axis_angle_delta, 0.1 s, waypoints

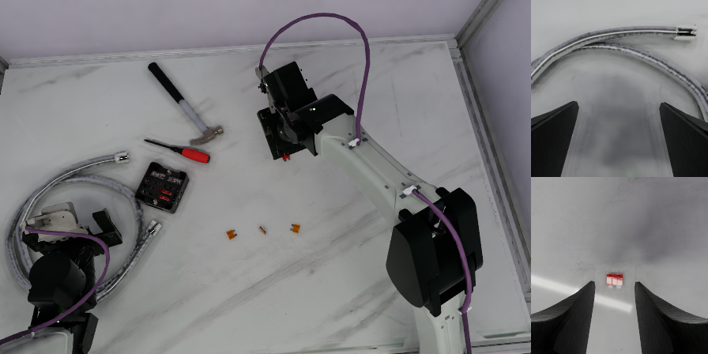R 478 -90 40, 42 15 -89, 32 -95 -1, 42. L 346 329 46, 94 23 -26, 22 -97 -8, 84. Camera 142 -10 763, 34 -4 -94, -8 -100 1

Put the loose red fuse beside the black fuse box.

right position: -0.6 -0.1 -2.9; rotation: -0.45 0.84 0.32 3.0; gripper: 4.2
left position: 0.0 0.0 0.0; rotation: 0.03 -0.99 0.14 0.1
